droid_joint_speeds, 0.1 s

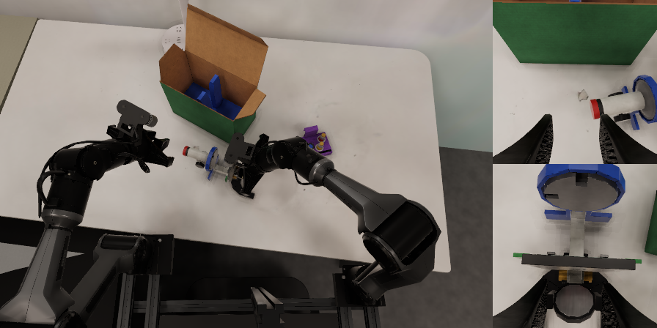R joints 39 100 -67 28 37 -52, 246 45 103, 9 48 -87, 98 -21 -1, 38. L joints 2 55 -45 -16 51 31, 255 246 213, 58 -25 -77, -39 -92 0, 32. Camera -23 2 878, 34 4 -94, 12 -99 0

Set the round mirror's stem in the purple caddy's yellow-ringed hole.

[0.01, -0.01, 0.00, 0.00, 0.00, 0.00, 1.00, 0.00, 0.00, 0.00, 0.00, 0.00, 0.00, 0.68]
